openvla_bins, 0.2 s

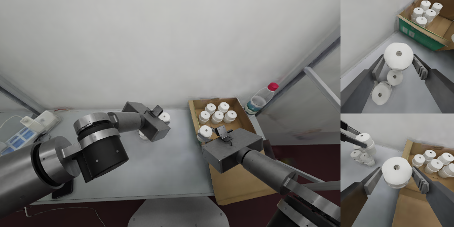R 132 69 465, -36 -25 90, 90 -33 27, 47. L -30 22 520, 43 0 90, 73 59 -34, 46. Camera 584, 4 -54 -84

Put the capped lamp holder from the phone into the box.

163 109 141 127 143 151 118 149 157 119 126 143 153 116
